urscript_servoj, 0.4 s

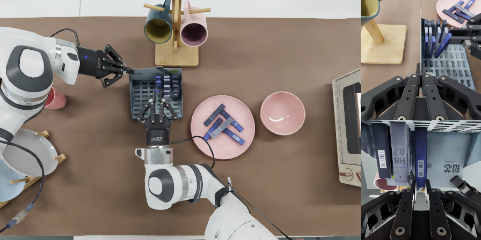R joints 43 34 8 -108 -126 110 -35, 610 70 114, 100 1 1, -1 100 -3, 17. L joints -1 29 -12 -91 -52 117 108, 683 157 130, 1 -77 -63, -100 -1 0, 3. Camera 439 -1 854, 12 0 -99, -1 -100 0
servoj([0.7499, 0.5945, 0.1344, -1.8838, -2.2035, 1.9208, -0.6034]) # right
rq_move(204) # right
servoj([-0.0215, 0.5135, -0.2111, -1.5926, -0.9077, 2.0378, 1.8863]) # left
rq_move(246) # left

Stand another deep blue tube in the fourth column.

servoj([0.7524, 0.5845, 0.1299, -1.8956, -2.1988, 1.9180, -0.6052]) # right
rq_move(255) # right
servoj([-0.0226, 0.5205, -0.2058, -1.5841, -0.8934, 2.0257, 1.8776]) # left
rq_move(255) # left
